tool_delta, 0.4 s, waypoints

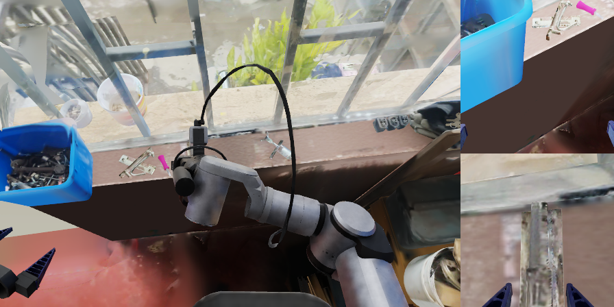R -111 830 331, -24 78 59, 97 22 10, 41. L -413 670 95, 31 59 74, 92 1 -39, 103. Camera 850, -1 92 39, 100 2 0

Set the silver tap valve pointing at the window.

R500502476500500499501
